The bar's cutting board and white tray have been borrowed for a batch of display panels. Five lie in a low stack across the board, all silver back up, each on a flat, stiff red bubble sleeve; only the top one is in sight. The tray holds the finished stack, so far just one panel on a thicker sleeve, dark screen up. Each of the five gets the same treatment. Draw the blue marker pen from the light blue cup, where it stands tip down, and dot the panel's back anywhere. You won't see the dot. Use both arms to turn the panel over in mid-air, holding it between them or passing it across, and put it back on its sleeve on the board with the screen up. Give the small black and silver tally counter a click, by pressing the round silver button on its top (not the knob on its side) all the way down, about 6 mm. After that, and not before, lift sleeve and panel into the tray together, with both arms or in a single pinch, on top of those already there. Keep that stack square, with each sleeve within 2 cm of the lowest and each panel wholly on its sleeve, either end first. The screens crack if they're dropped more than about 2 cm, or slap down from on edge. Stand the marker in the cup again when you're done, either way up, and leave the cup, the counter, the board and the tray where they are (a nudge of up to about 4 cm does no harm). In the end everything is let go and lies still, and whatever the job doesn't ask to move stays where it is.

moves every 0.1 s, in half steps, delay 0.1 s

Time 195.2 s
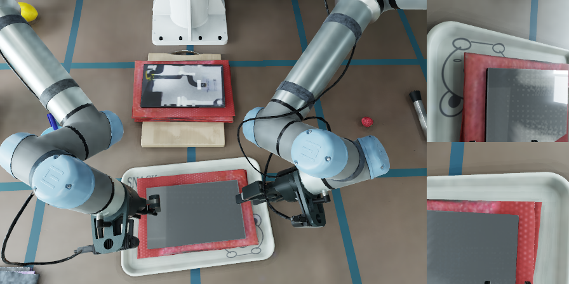C565 R470685290526597504404526489040 L531681297436577492424436492060

R488472506 L512474510
R490480502 L512482506
R490488498 L510490504
R490492496 L510496502
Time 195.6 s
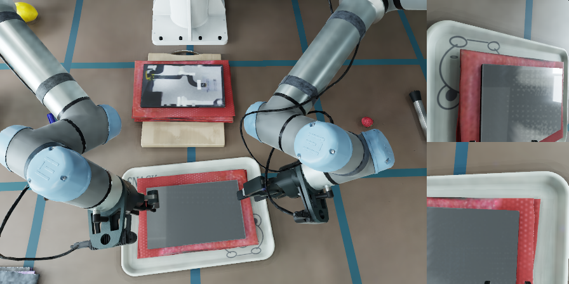C565 R470682291526596503404526489040 L531678298436577492424436492060

R490496496 L510498500
R492496494 L508500500
R492498496 L506500498
R494498496 L504500498
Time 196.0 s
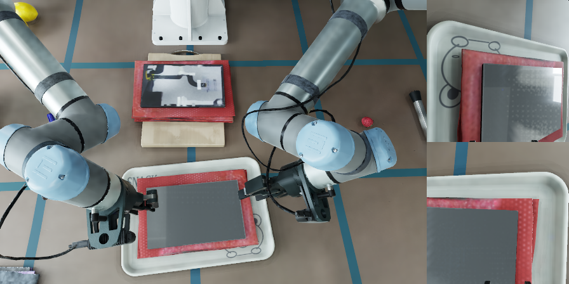C565 R469682291526597503404526489040 L532678298436577492424436491060

R496500498
hold
hold
hold
